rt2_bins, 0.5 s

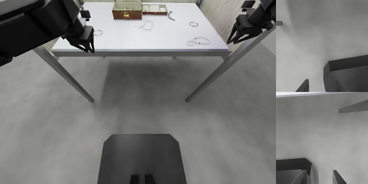R 630 -410 111, 20 -4 -98, -8 -100 2, 27. L 591 241 97, 20 -2 -98, -17 -98 -2, 28. Base. Camera 218 25 361, 50 0 -86, 0 -100 0

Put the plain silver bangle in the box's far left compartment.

0 136 116 131 131 138 127 183 133 123 136 128 138 127 183 128 128 128
